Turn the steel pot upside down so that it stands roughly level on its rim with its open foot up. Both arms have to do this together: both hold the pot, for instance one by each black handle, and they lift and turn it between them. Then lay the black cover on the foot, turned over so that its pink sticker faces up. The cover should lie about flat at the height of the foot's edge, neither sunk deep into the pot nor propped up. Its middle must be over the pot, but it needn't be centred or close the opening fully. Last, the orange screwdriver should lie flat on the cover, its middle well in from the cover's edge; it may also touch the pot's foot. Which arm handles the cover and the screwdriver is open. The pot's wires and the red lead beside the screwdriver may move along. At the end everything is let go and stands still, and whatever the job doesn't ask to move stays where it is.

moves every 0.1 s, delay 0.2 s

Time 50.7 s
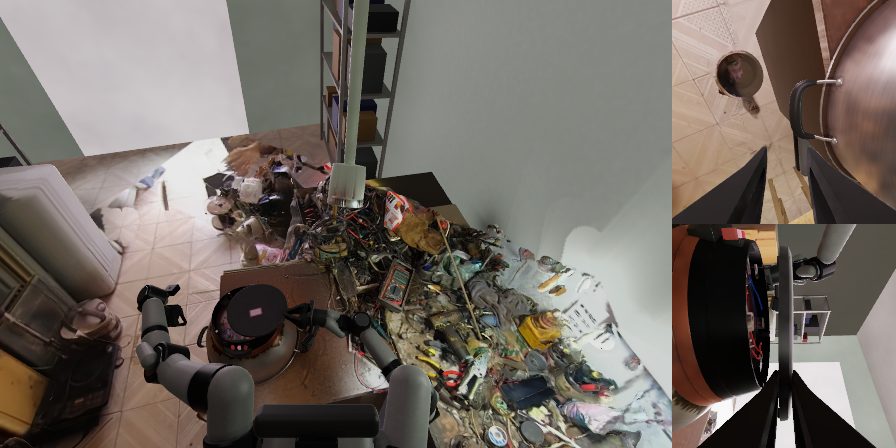C545 R466739388401502514499400502009e565733318 L373775398529595515596472491030e411693330

R501508498
R501506499501500501491
R501504499
R501502500
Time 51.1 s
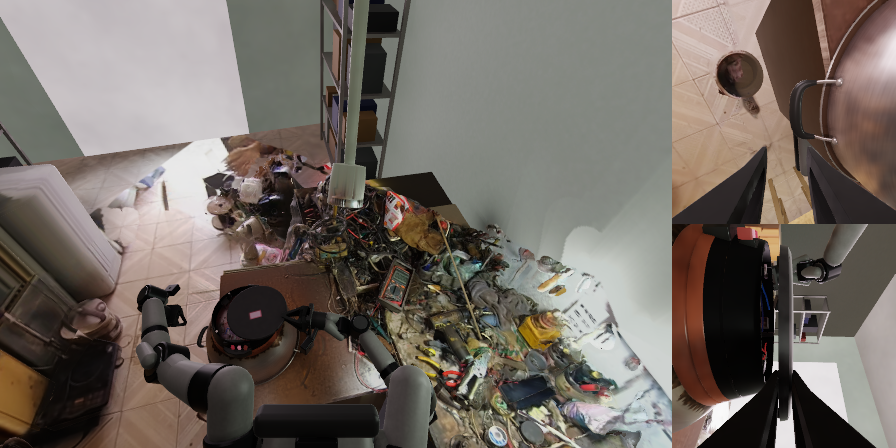C545 R466741387401502515498400499009e563734316 L373775398529595515596472491030e411693330

R502503500e494506495
R503505500499500502491e493507494
R502506499
R501503499
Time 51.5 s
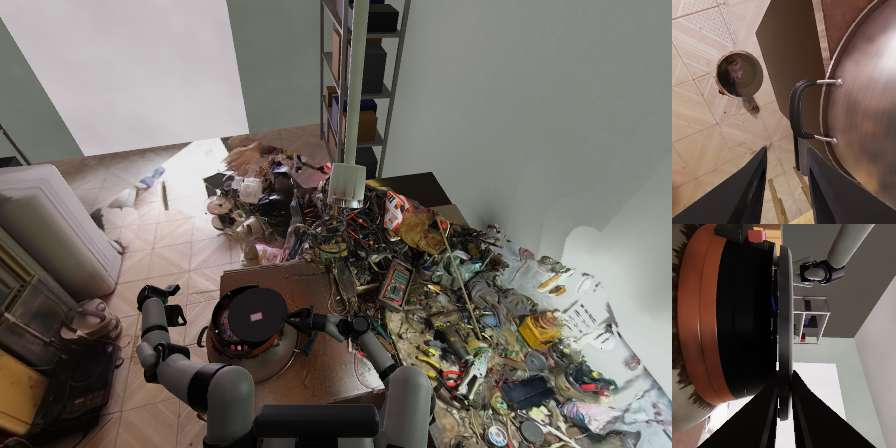C545 R467744387401502515498400498009e562735315 L373775398529595515596472491030e411693330

R501499501
R501498502
R501498502
R501498501
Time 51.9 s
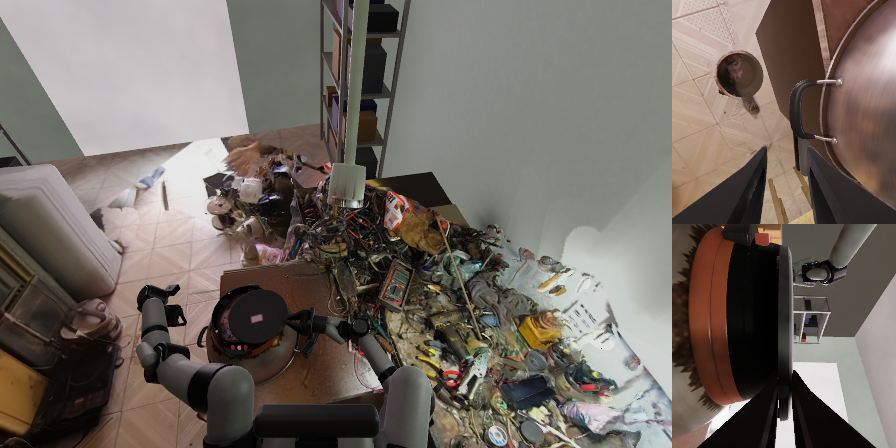C545 R467745386401501515499400499009e561736314 L373775398529595515596472491030e411693330

R501498501
R501498501
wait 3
R500500500499501500522
R500500500499501500522
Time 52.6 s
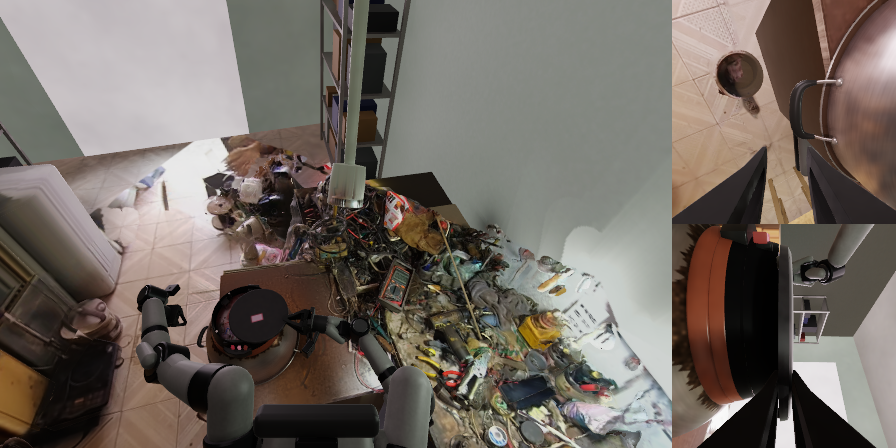C545 R467745387401501515499400499009e561736314 L373775398529595515596472491030e411693330

R500501500499500499518
hold
hold
hold
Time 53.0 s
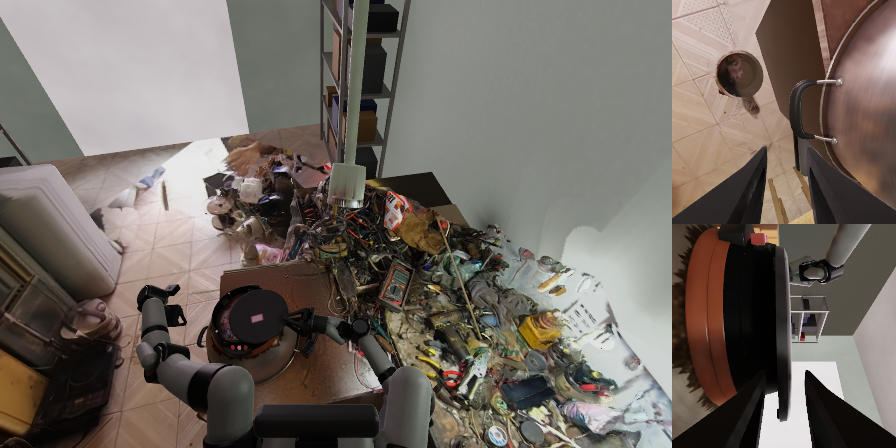C545 R467745386401500515500400500030e561737314 L373775398529595515596472491030e411693330

hold
R510500499
R520500497
R532502496
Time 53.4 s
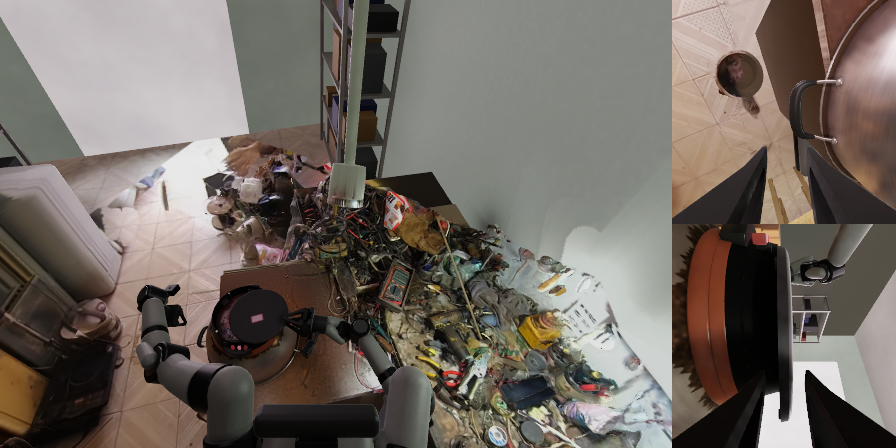C545 R467745386401500515500400500030e562736314 L373775398529595515596472491030e411693330

R536503493
R536508492500498495500e517498489
R536513493501496489500e518494494
R527513494501496489500
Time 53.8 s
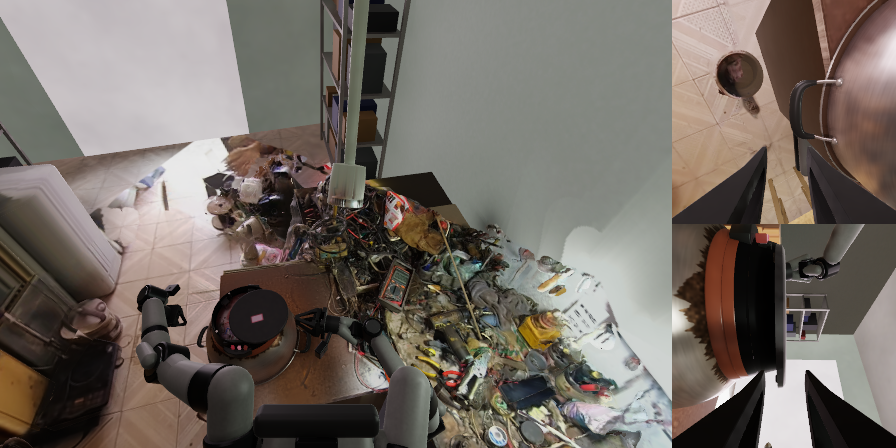C545 R479744385401502515498400499030e569735311 L373775398529595515596472491030e411693330

R528513493501495488515
R532512493501495485515
R527509496501497488509
R526510494502496487500
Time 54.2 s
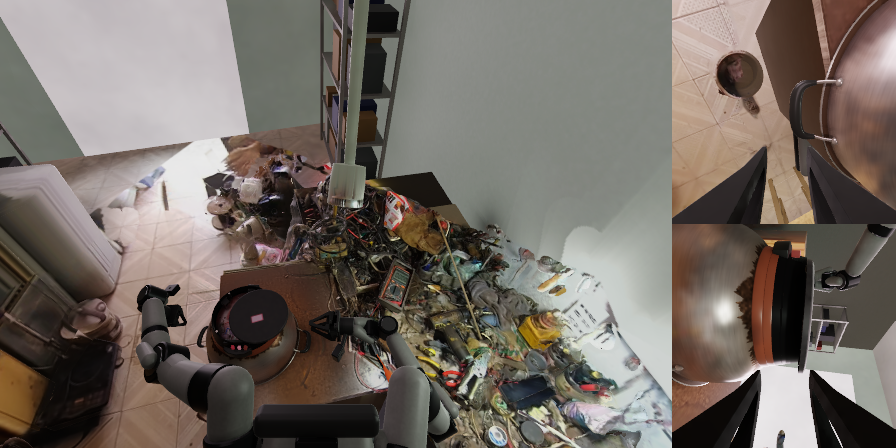C545 R491749383402517509482402498040e576731310 L373775398529595515596472491030e411693330

R529514491501495484500
R522510494501497488500
R523509494501497489500
R528514490501496485500
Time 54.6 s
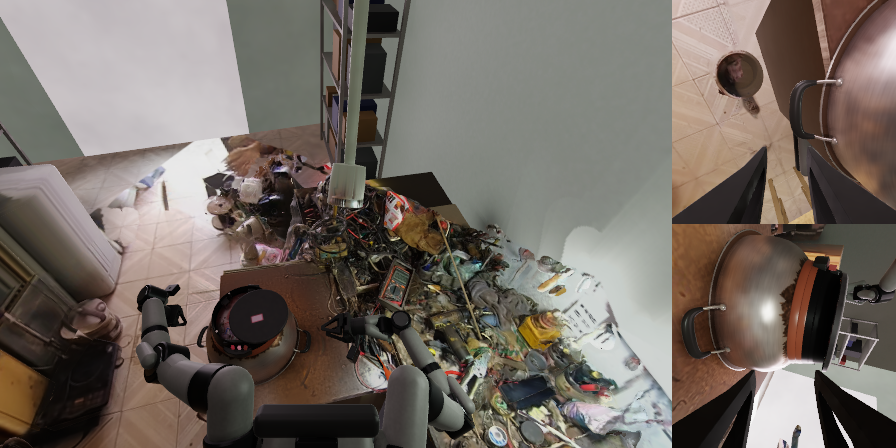C545 R502754380407536505464407495045e584724311 L373775398529595515596472491030e411693330

R536518488502495481500
R536515489502495481500
R522510494501497488500
R522510492501498488500
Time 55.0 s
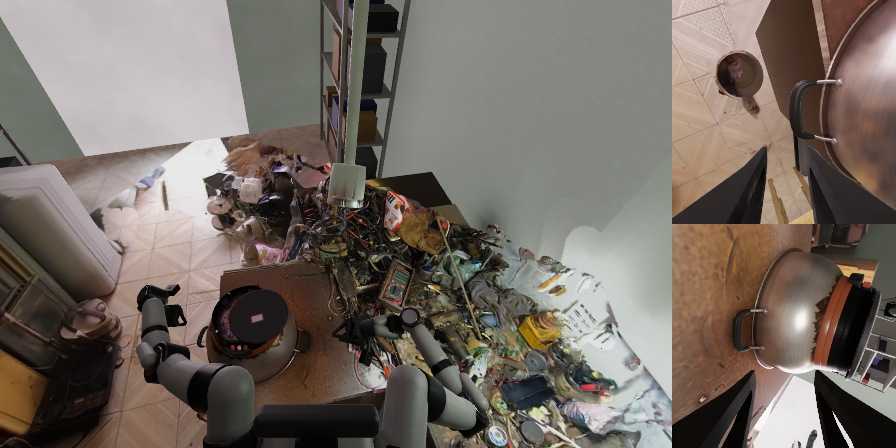C545 R512758377416554501447416490045e590718310 L373775398529595515596472491030e411693330

R528514488502496484500
R523512490501497488500
R523512491501498488500
R528513488502497485500
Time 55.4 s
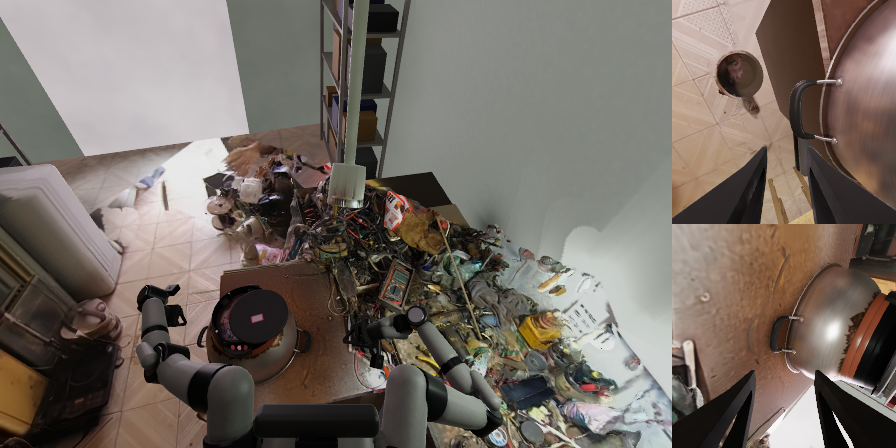C545 R522762374427568499433427486045e595711309 L373775398529595515596472491030e411693330

R524512491501498488500
R525513491501498488500
R530515488502496485500
R525512490501497488500
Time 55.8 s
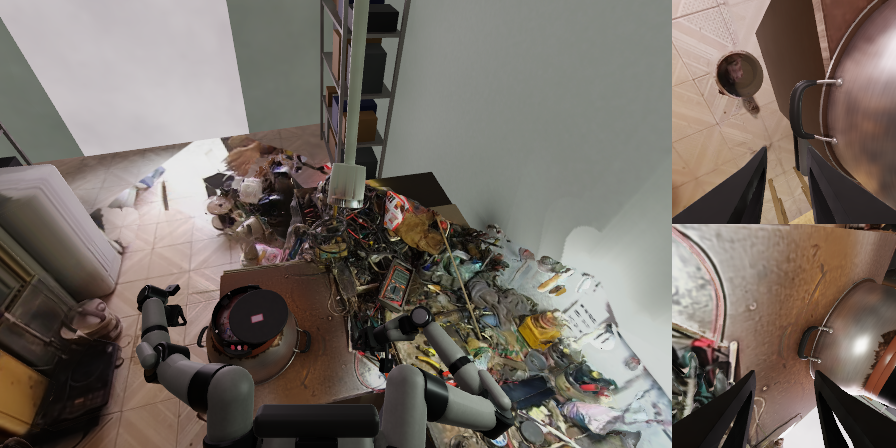C545 R530766371439579499422440482045e599706307 L373775398529595515596472491030e411693330

R524513489501498488500
R528517487502497485500
R524514489501498488500
R522514492502498489500
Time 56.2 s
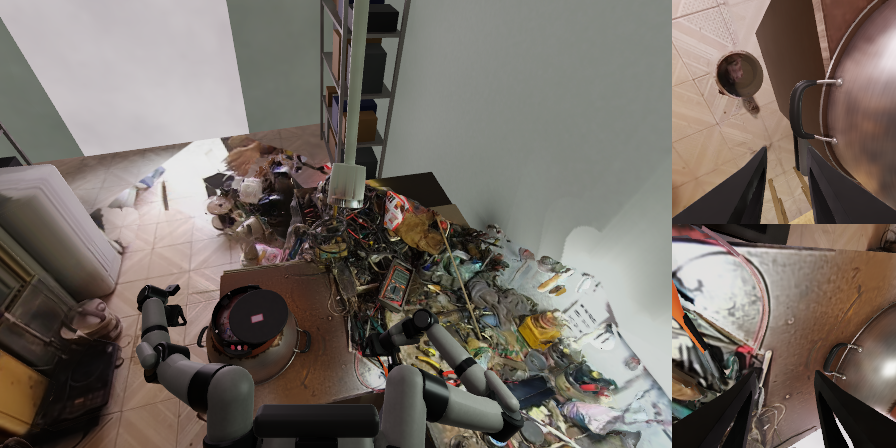C545 R542772366457590499413458476045e601702304 L373775398529595515596472491030e411693330

R523516492503497488500
R523517490502498488500
R514510493501499493500
R511508495501499495500
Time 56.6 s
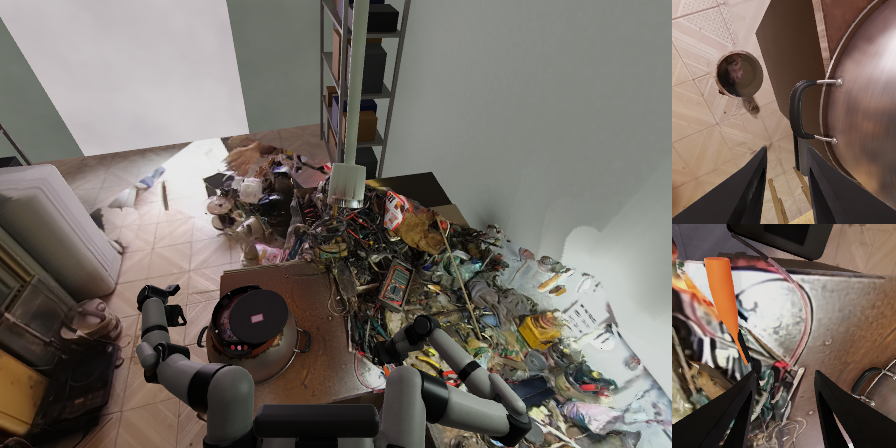C545 R550777363471596501408472472045e603700302 L373775398529595515596472491030e411693330

R512509496501499494500
R511510494500498494500
R509509494501498495500
R507507495501499496500e502494499
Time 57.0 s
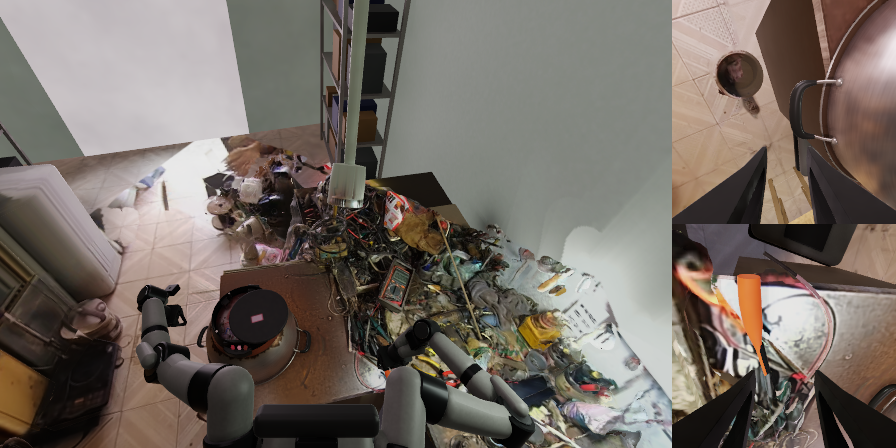C545 R554779362477597502407479470045e604699301 L373775398529595515596472491030e411693330

R507507494500499497500e502494500
R508506496500499497500
R507506496500499497500
R504506495499499497500
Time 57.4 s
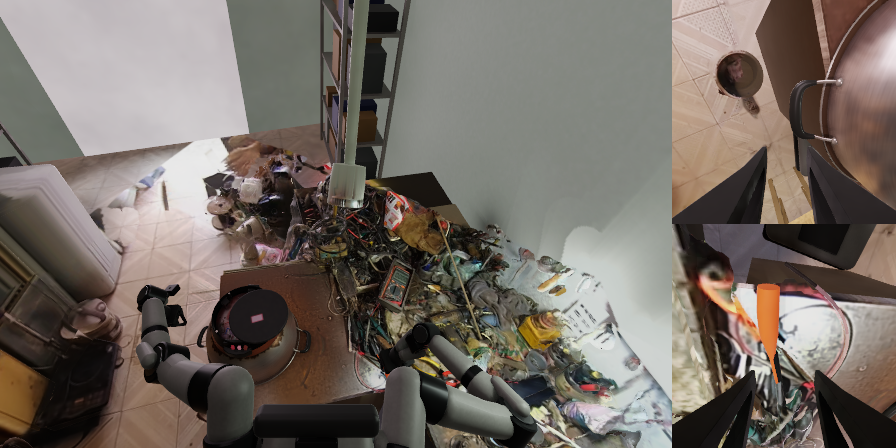C545 R557782361483598504406485468045e604698300 L373775398529595515596472491030e411693330

R502505494
R501503496
R501502496
R500502496
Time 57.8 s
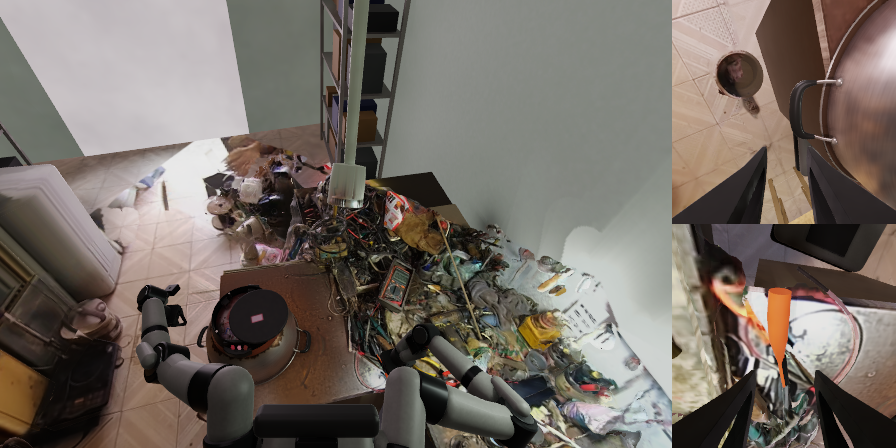C545 R558783361486599504406488468045e604698300 L373775398529595515596472491030e411693330

R500502497
R500502498
R500501498
hold
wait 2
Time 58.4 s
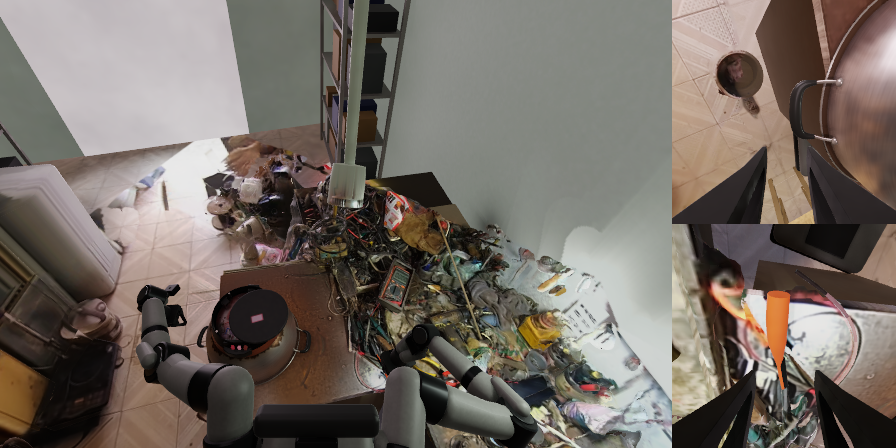C545 R558783361486599504406488467045e604698300 L373775398529595515596472491030e411693330

R502513494502501496494
R504525489504502492494
R502529487502502493494
R501526492502501494500
R500521502502501497500
R498520502
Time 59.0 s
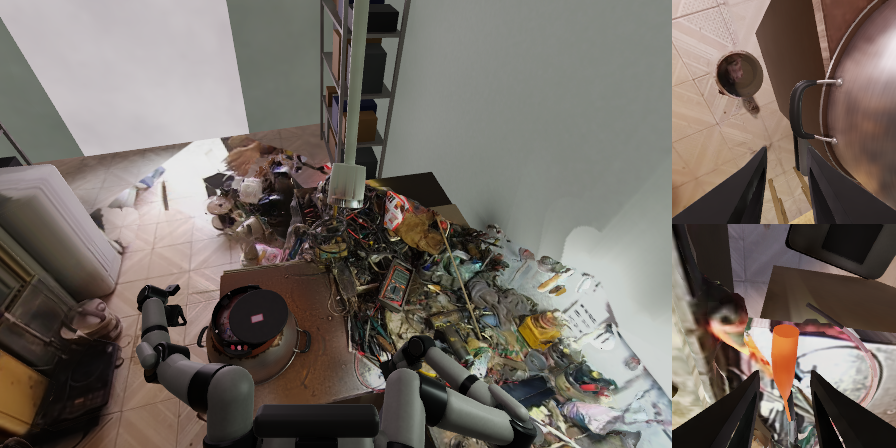C545 R560792357496600507405499468038e604701297 L373775398529595515596472491030e411693330

R497512500500501501494
R495504498500500502494
R497501498500500502488
R498501498499500501488
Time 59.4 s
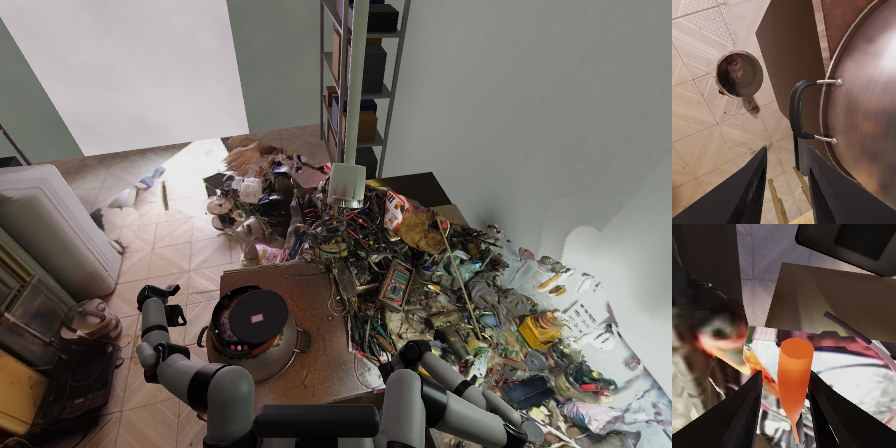C545 R561798358499600509405502470033e602707297 L373775398529595515596472491030e411693330

R499501499500500501488
R500501500500500500490
R500500500500500500494
R500500500500500500494
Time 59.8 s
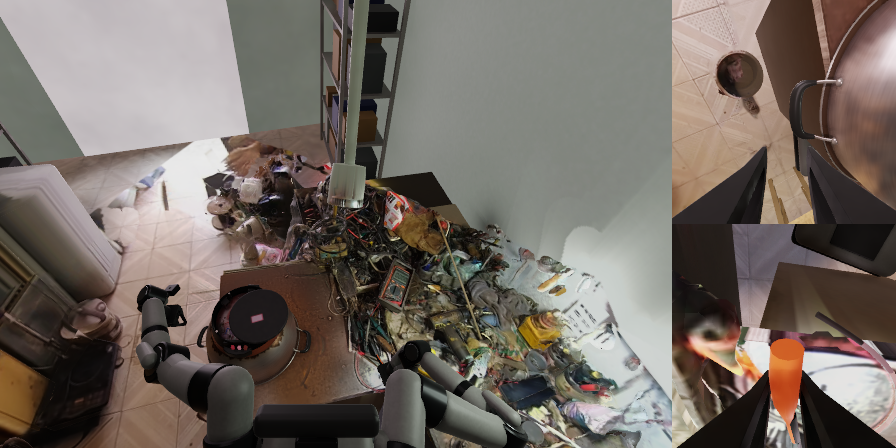C545 R560798358498600509405501469021e602707297 L373775398529595515596472491030e411693330

R500490500500500500494
R500480500500500500504
R501464501
R504452506
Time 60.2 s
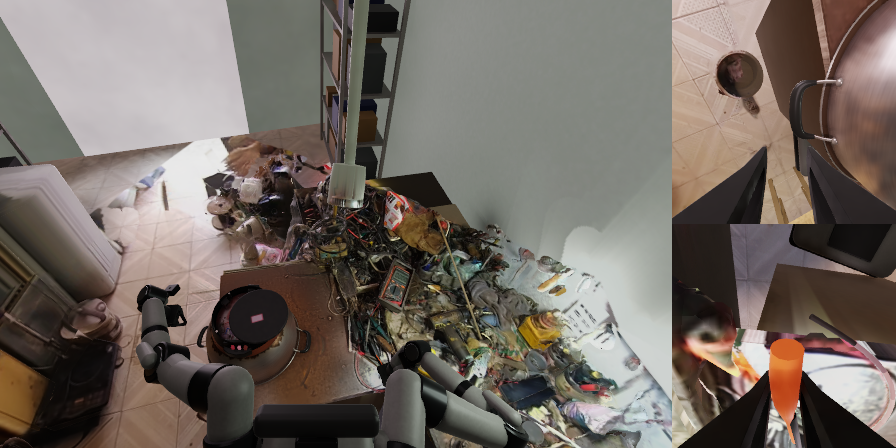C545 R559797356497600507405499469021e602705297 L373775398529595515596472491030e411693330

R506466510503500498500
R507487507
R503499501
hold
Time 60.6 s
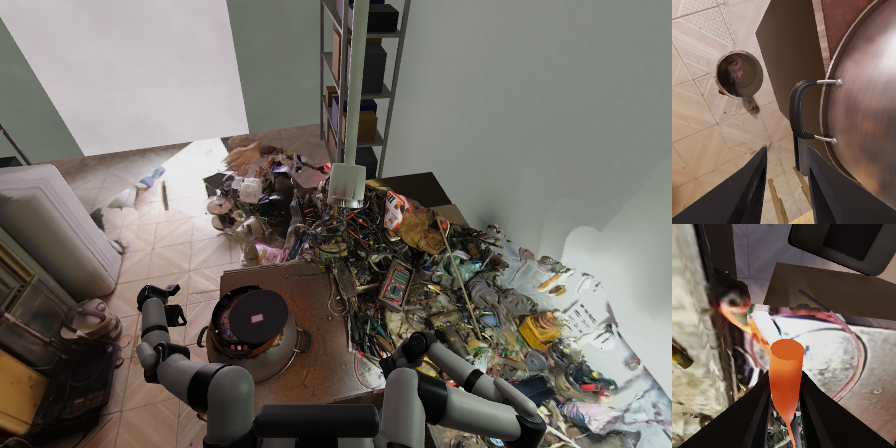C545 R559783357497600508405499469021e606693298 L373775398529595515596472491030e411693330

R501499502
R501499502
hold
R488493506500499501500
R475487511
R465482516500498503500
R476489511500498503500
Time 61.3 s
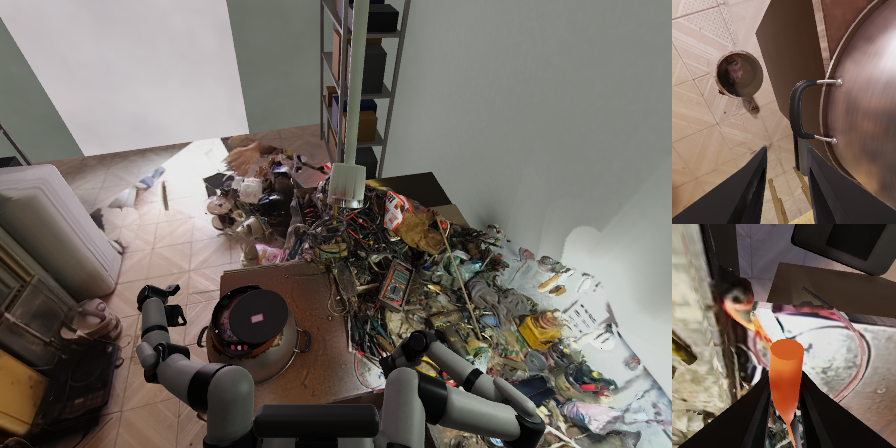C545 R556781359498600508405501469021e605695300 L373775398529595515596472491030e411693330

R479488511501497503500
R474486510501496502500
R465482513501495503500
R477487510501496503500
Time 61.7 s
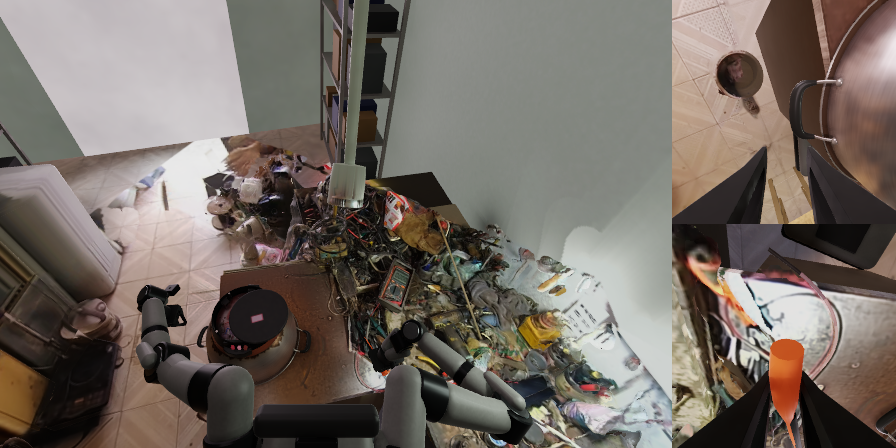C545 R547777362495599508406498466021e602699304 L373775398529595515596472491030e411693330

R479487510501496502500
R473484509501495502500
R465479513502494503500
R477485510501496502500
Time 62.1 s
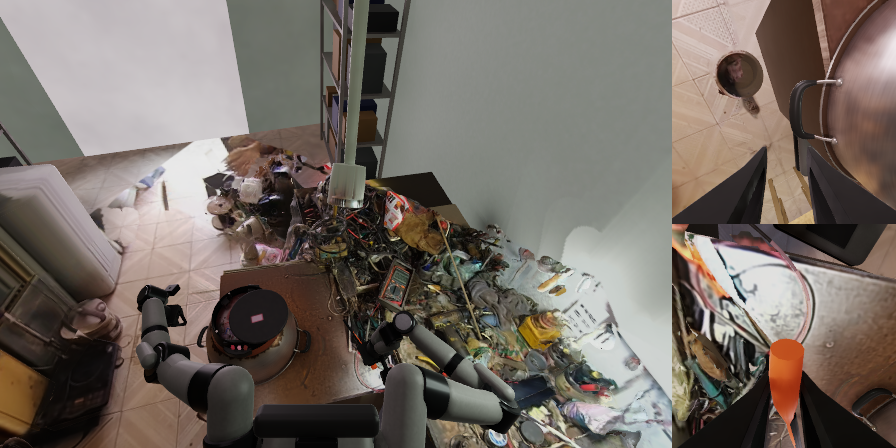C545 R539772365492599508408496462021e599701309 L373775398529595515596472491030e411693330

R479487509501497502500
R474485509501496502500
R465481510501495503500
R477486509501496501500
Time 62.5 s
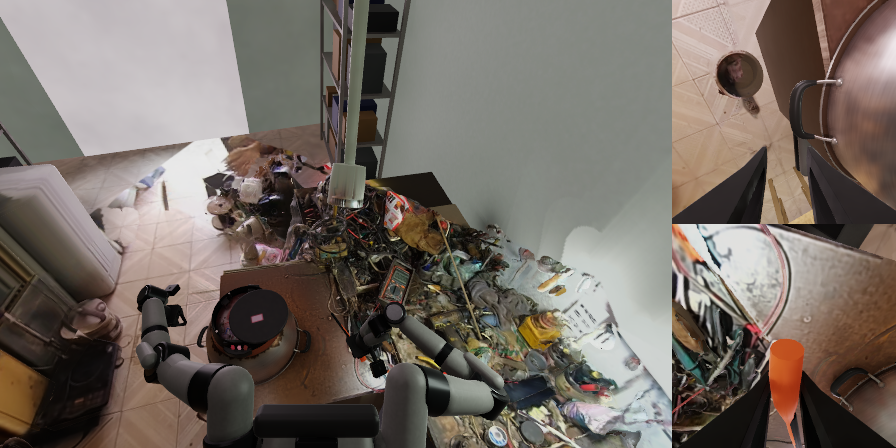C545 R529767369489599509410494457021e595701316 L373775398529595515596472491030e411693330

R478486508501496501500
R473485508500496501500
R465480509501496502500
R476485508501497501500
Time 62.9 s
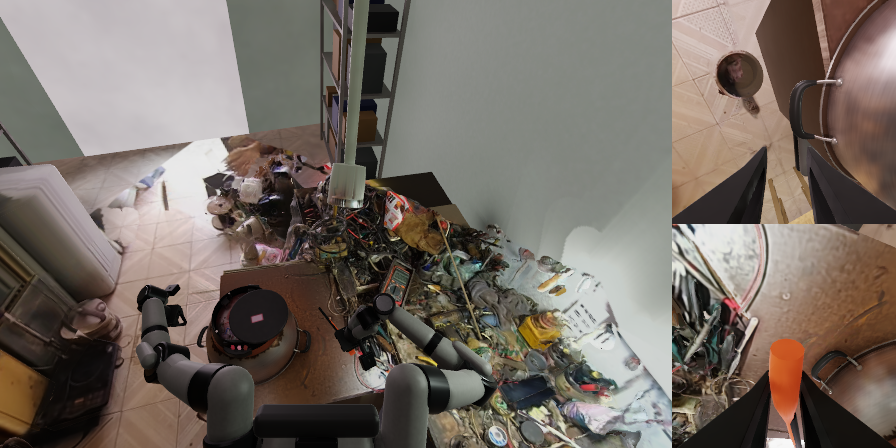C545 R519761372487599509412493453021e591700323 L373775398529595515596472491030e411693330

R477486507501497501500
R473486506500497500500
R464481507500496500500
R475485507501497500500
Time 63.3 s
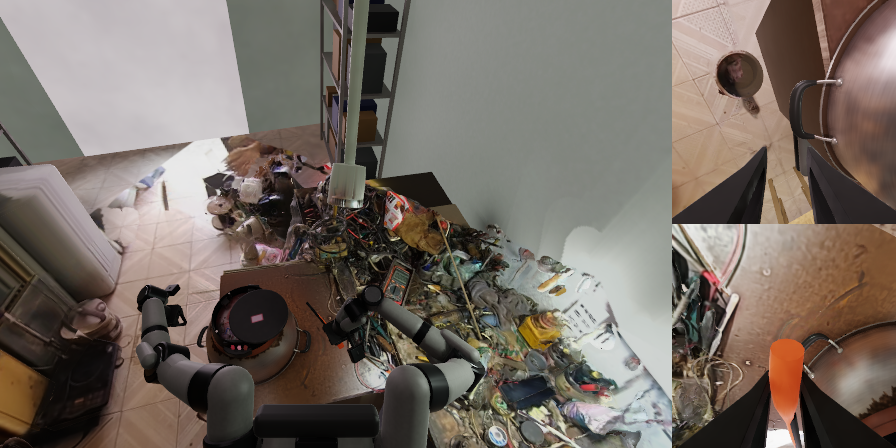C545 R510756375486599509414493449021e585698330 L373775398529595515596472491030e411693330

R476485506501497500500
R472485504
R465481506500496500500
R475484504501496501500
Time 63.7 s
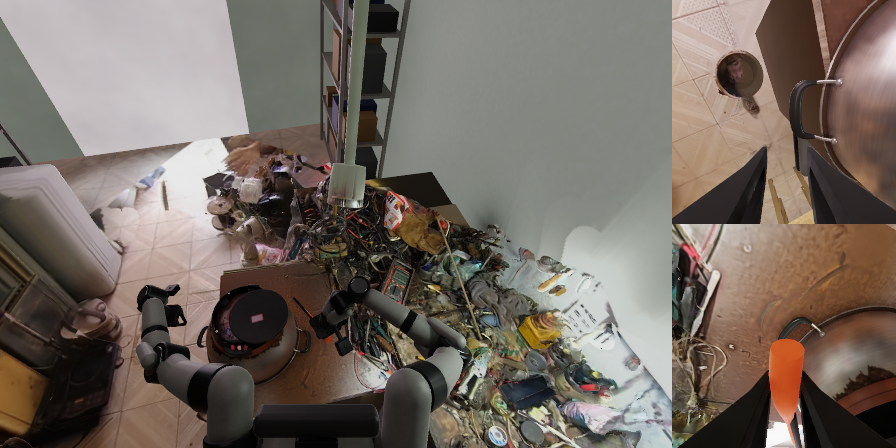C545 R500751377487599508416493447021e578694337 L373775398529595515596472491030e411693330

R476486503501497500500
R472487502500497499500
R464481503501496499500e470477517
R474484501501497500500e481478511
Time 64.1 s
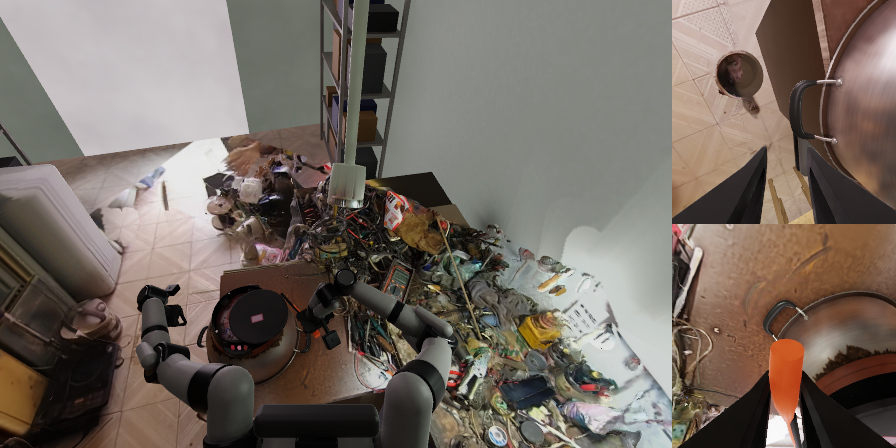C545 R490745379487599508417494444021e570690343 L373775398529595515596472491030e411693330

R475485501501497500500
R470485500
R463483499500497500500
R474485499501496500500
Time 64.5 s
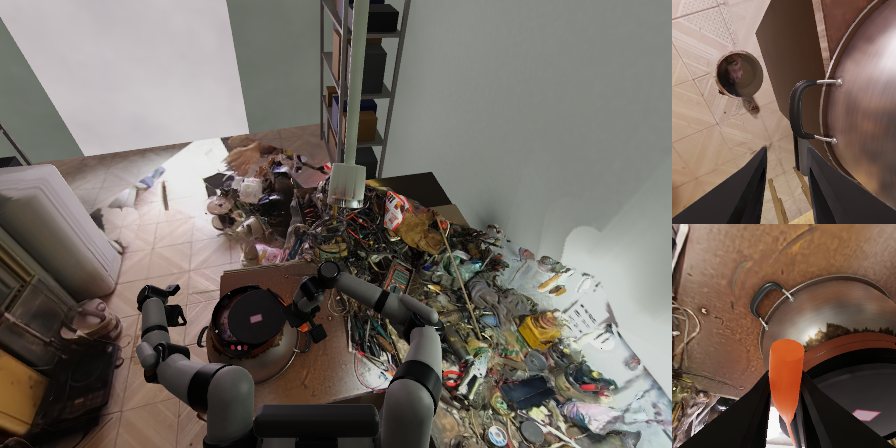C545 R478739381489599508419495442021e560683348 L373775398529595515596472491030e411693330

R475489499501497499500e475480506
R471489500500498497500e468476506
R462483500500497498500
R470485497501496500500
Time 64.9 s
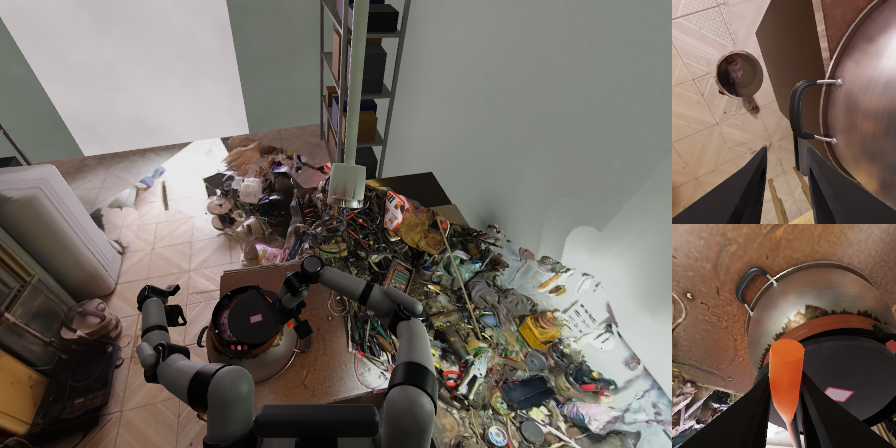C545 R470736381491599508420497440021e551678350 L373775398529595515596472491030e411693330

R479501499
R483512502500499498500
R483514502e474499500
R485506497e482495499
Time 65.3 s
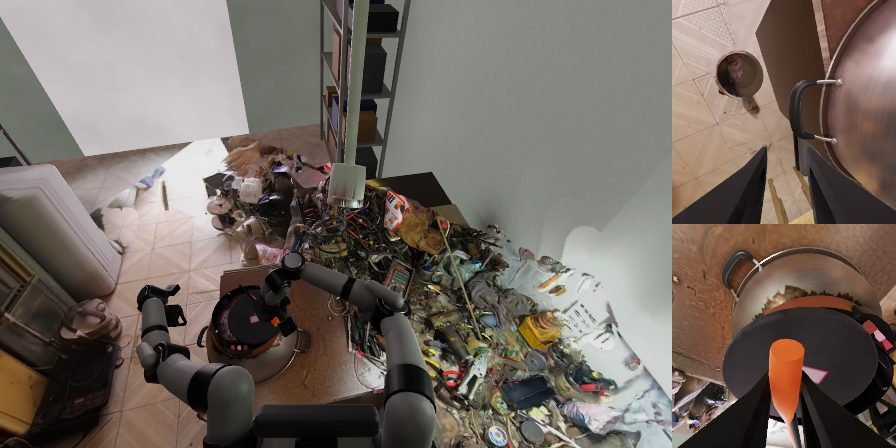C545 R460734382492599509421499438021e540674352 L373775398529595515596472491030e411693330

R492506497
R498509499499499500500
R500512499
R499510497
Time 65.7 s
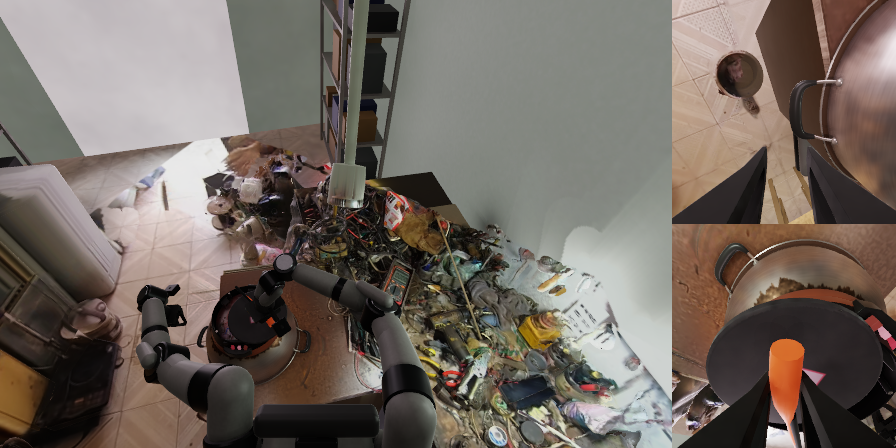C545 R456737383494599509421500438021e535675352 L373775398529595515596472491030e411693330

R498508496
R498508496
R498508496
R499508496
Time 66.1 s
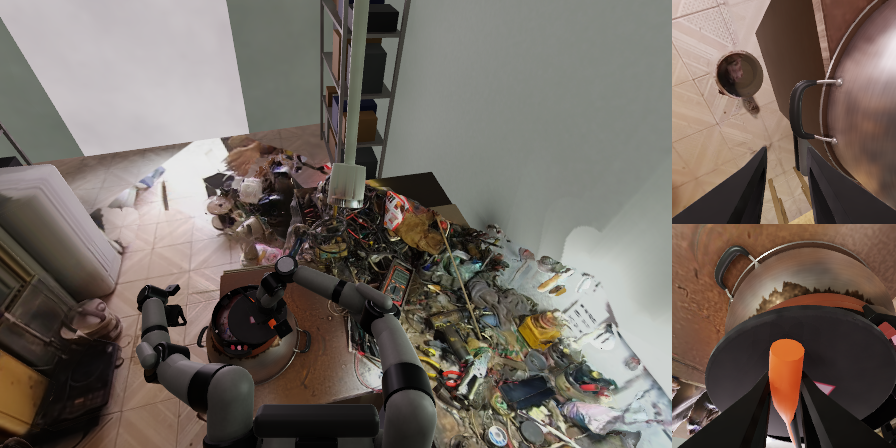C545 R457741384494599509421501439021e535677352 L373775398529595515596472491030e411693330

R498504496
R498502496
R498501497
R498501497
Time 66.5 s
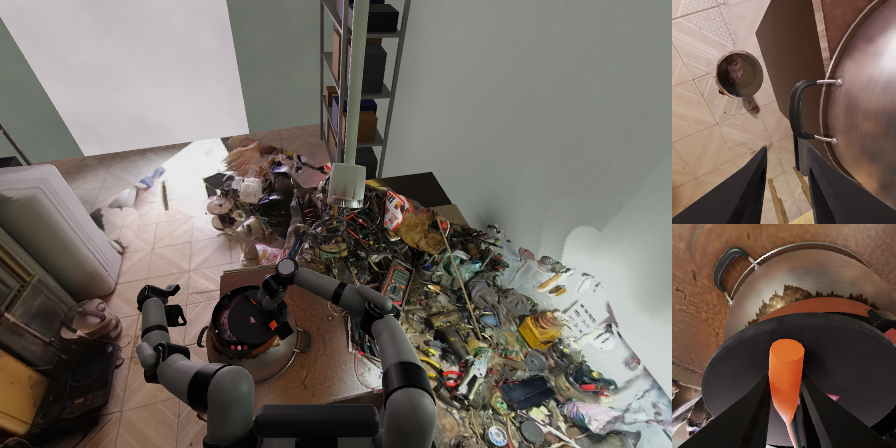C545 R457743383494599508421500439021e535678352 L373775398529595515596472491030e411693330

R498500497
R498500498
R498500498
R499500498
